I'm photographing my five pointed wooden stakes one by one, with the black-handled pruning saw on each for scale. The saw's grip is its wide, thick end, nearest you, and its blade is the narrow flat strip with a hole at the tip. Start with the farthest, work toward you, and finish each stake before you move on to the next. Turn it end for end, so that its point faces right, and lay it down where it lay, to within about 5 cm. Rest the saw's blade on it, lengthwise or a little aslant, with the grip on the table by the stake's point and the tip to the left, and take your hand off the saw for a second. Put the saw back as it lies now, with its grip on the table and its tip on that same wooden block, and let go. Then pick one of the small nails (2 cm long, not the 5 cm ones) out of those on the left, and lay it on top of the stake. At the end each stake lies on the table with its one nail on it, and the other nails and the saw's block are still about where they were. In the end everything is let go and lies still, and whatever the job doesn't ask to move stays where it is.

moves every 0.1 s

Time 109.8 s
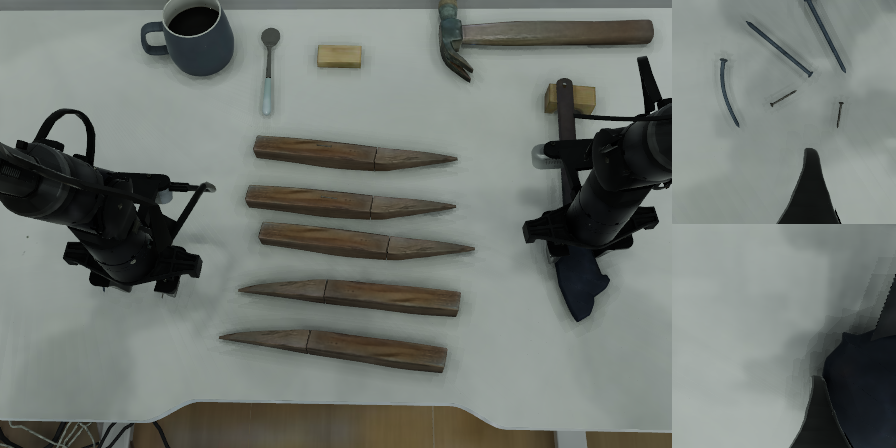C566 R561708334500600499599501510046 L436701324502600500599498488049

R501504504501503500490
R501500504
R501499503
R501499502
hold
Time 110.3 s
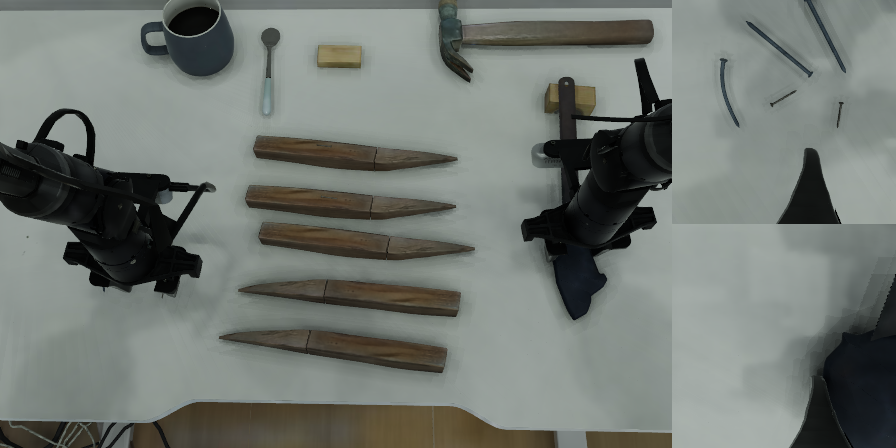C566 R561709335499600500600501509046 L436701324502600500599498488049

hold
hold
hold
hold
hold
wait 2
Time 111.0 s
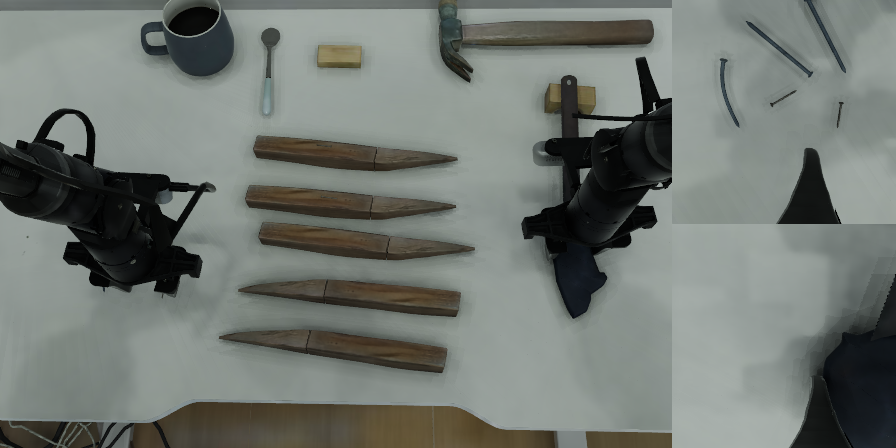C566 R561709336499600501600501508046 L436701324502600500599498488049

R500499500500500500525 L500500500500500500467
R500499500500500500525 L500500500500500500467
R500499500500500500520 L500502501500500500480
L500504501
R500493500 L500511501501502500500
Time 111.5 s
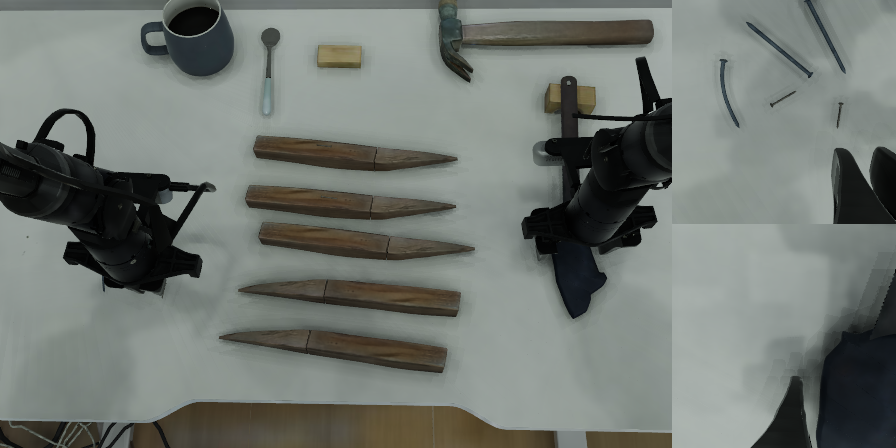C566 R561708336499600501600501508069 L436701324502600500599498488016

R500487500 L500519501
R500467500 L500525501500503500500
R500452498 L499527500
R500456496 L500521501
R501469493 L500514504
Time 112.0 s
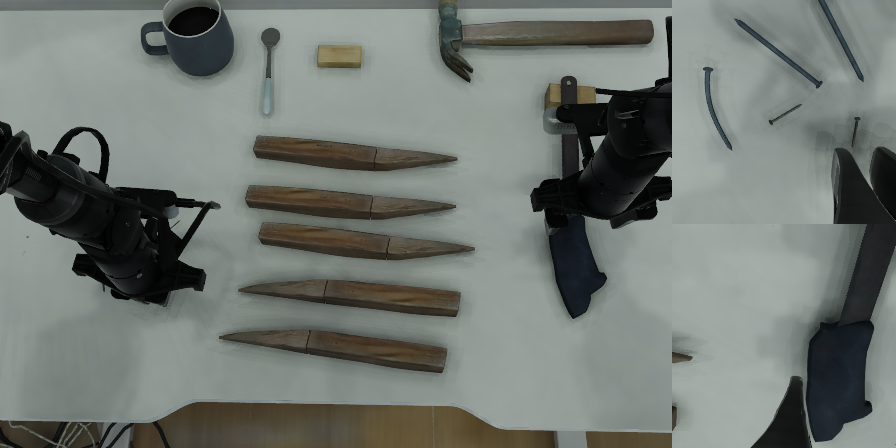C566 R561694338500600503600500508069 L436709323502600499599498485016

R501486491 L501509505
R500495492 L501507504
R500500492 L501507504
R500501493 L501508503
R500501494 L501507504
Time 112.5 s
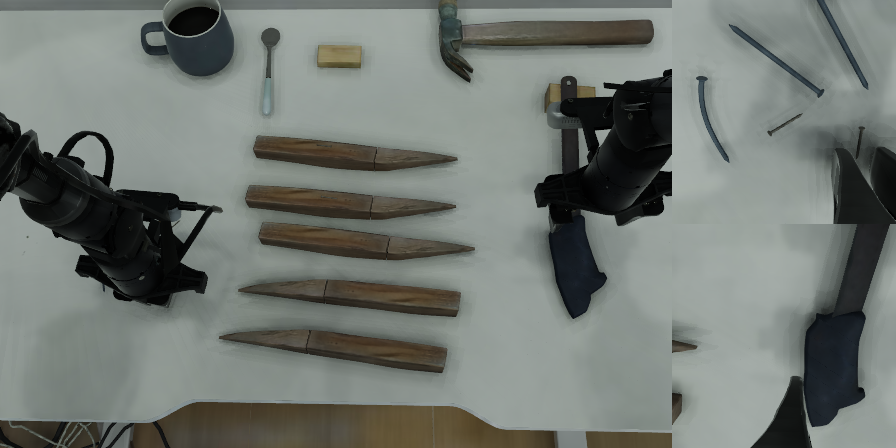C566 R562691338500600502600500508069 L436711324502600500599498484016

R499501494 L501505504
R499501495 L501503504
R499501497 L500503503
L500503503
L501503503
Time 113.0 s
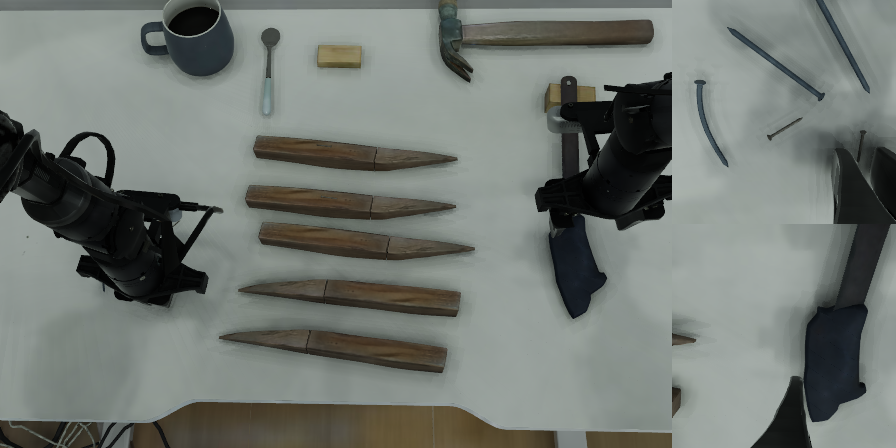C566 R562692336500600501600500508069 L436711324502600500599498484016

L501502502
L500501502
hold
hold
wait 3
L500501500500500500485
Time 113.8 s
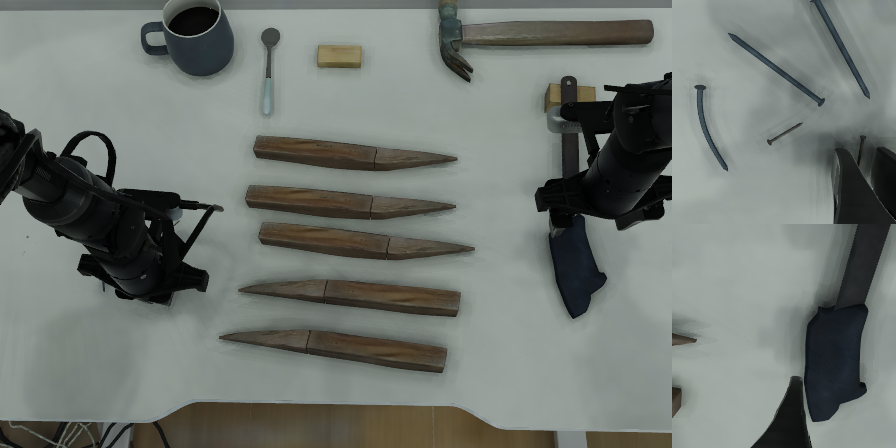C566 R561692336500600501600500508069 L436712325502600500599498485010

L500501500500500500485
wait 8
L500497499
L500493499
L500480499
L500468498
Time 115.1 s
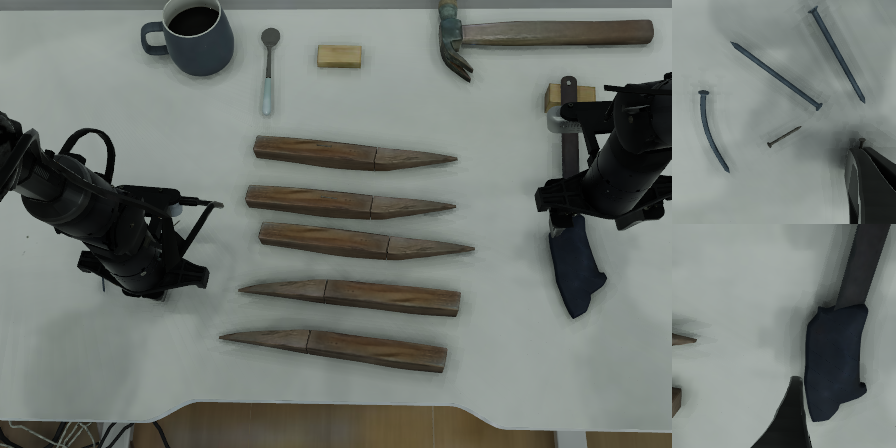C566 R561692336500600501600500508069 L436709326503600502599498485001

L500468498
L500475496
L500485495
L500490494
L500493495
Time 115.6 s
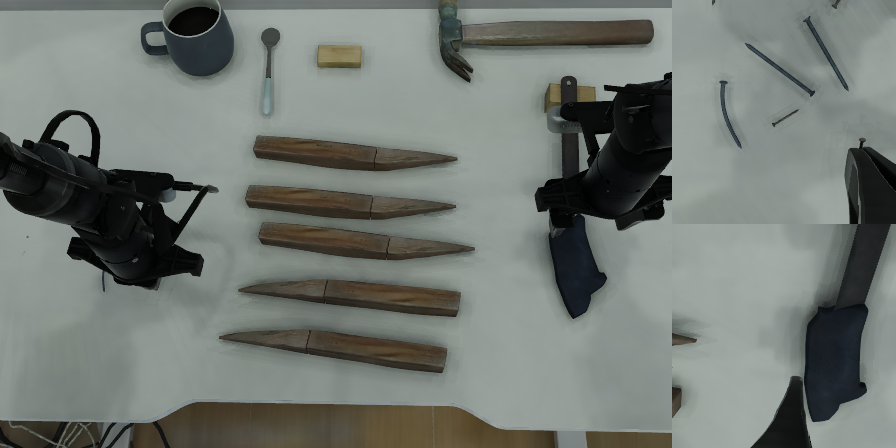C566 R561692336500600501600500508069 L436703326502600502599498485001

L500494495
L500495495
L500495496
L500496497
L500497498
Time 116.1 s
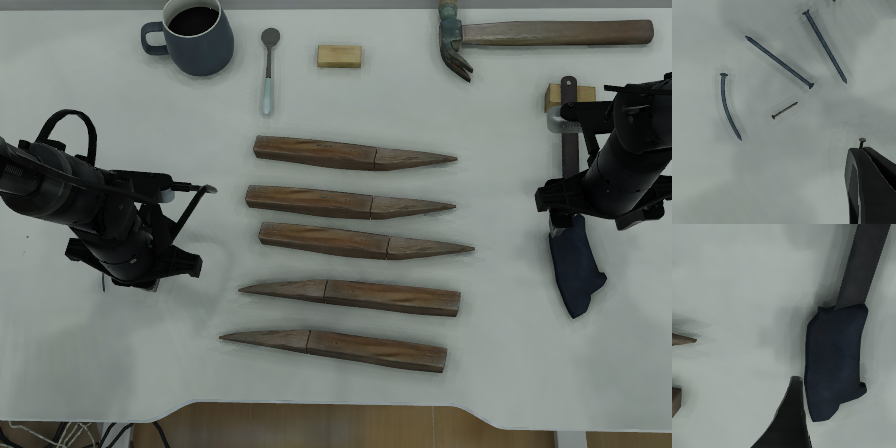C566 R561692336500600501600500508069 L436702325502600501599498485001

hold
hold
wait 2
L503499501500503500500
L506498502500505500500
L521495507500517501500
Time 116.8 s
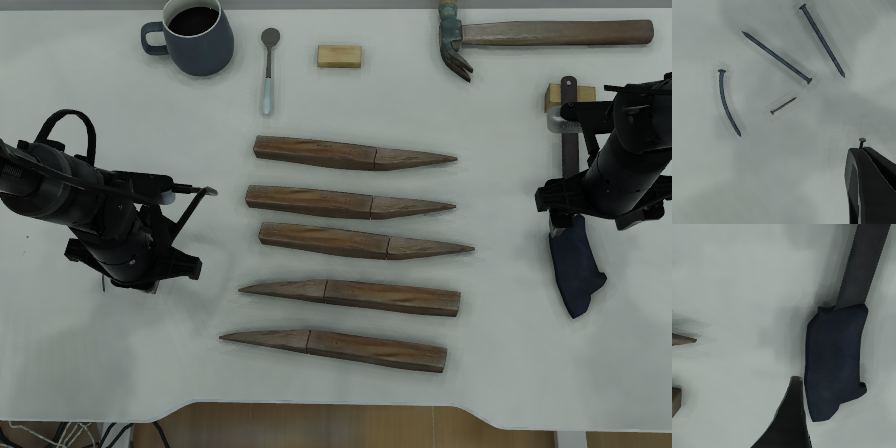C566 R561692336500600501600500508069 L437701324502600500598498481001

L536491512501528501500
L554491519501543501500
L564492522501553501500
L570497523501559501500
L571501521500560501500
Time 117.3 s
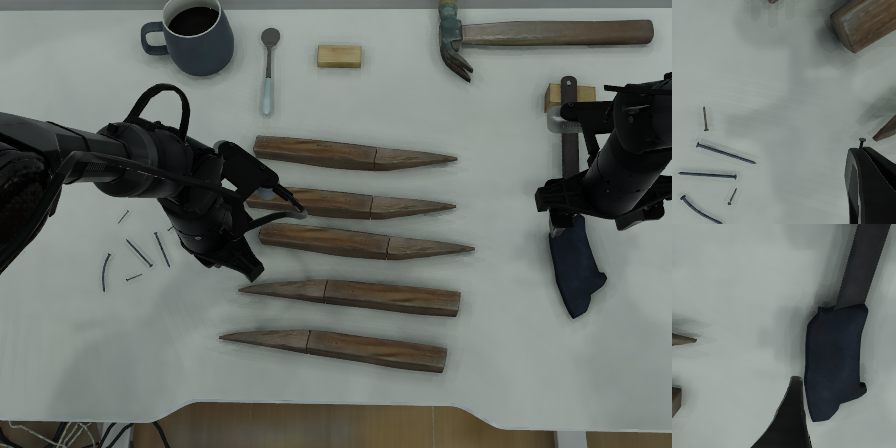C566 R561692336500600501600500508069 L460698332502600500569498427001

L571504520500561502500
L571506520500561502500
L565510517500555501500
L559513515501550501500
L541514510500535501500
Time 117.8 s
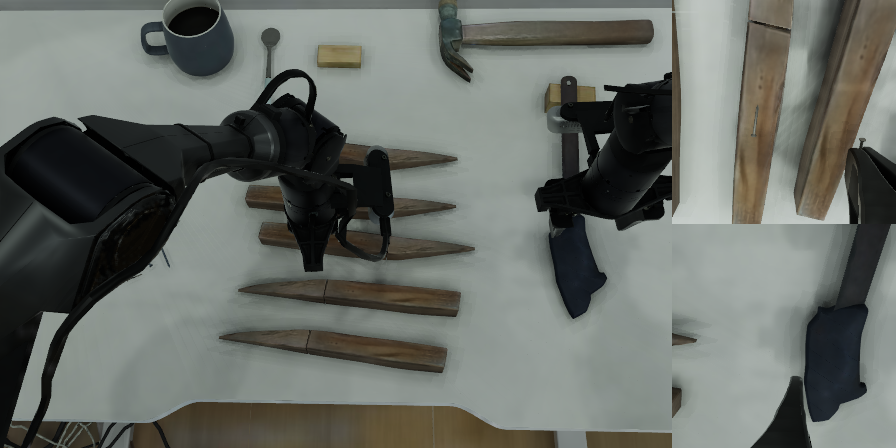C566 R561692336500600501600500508069 L486701339501600499498499400001

L527514506500523501500
L513511502500511501500
L507508501500505500500
L505505500
L504503501
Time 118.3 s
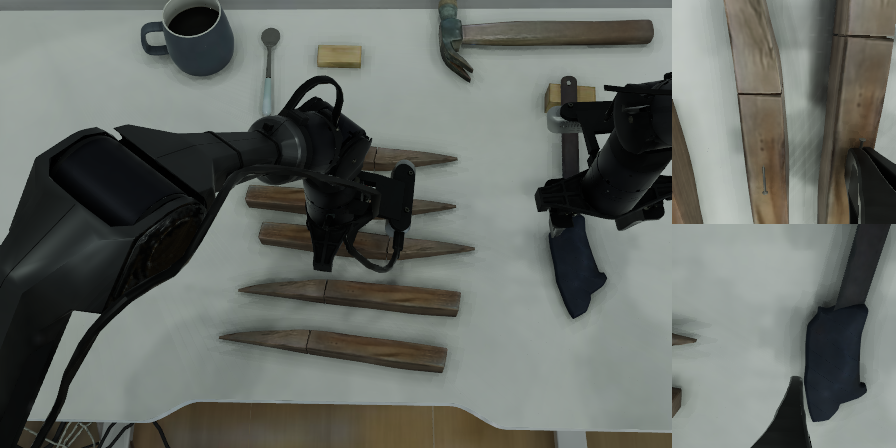C566 R561692336500600501600500508069 L490704339500600498484498401001

L505502501
L505502501
L504502501
L503501500
hold
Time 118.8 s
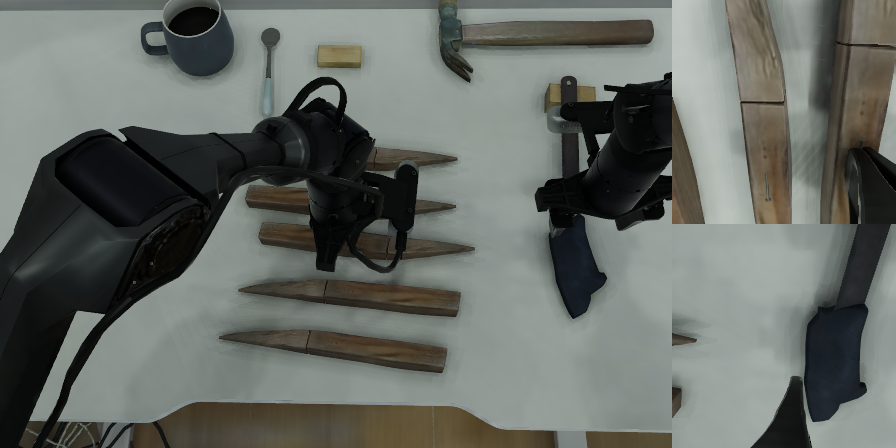C566 R561692336500600501600500508069 L491705340500600499483499401001

hold
hold
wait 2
L500500500500499500540
L500500500500499500540
L500500500500500500537
